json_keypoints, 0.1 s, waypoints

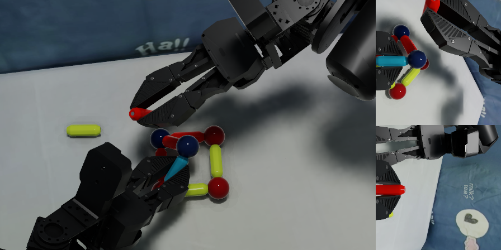R 457 9 124, -16 90 -40, 98 20 5, 18. L 389 -13 47, 45 -65 -61, -81 -58 1, 18. Camera 147 34 761, 39 -11 -91, -27 -96 0
{"right": {"points": [476.0, -99.1, 172.7, 437.9, 5.2, 123.4, 475.1, 12.9, 125.5]}, "left": {"points": [335.0, 64.6, 120.6, 374.2, -24.0, 47.3, 404.7, -2.0, 46.7]}}

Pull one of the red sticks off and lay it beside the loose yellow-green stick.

{"right": {"points": [477.0, -77.6, 174.3, 448.9, 27.8, 123.2, 468.5, 31.6, 124.2]}, "left": {"points": [335.4, 65.0, 120.7, 381.6, -18.4, 47.2, 397.9, -6.8, 47.0]}}
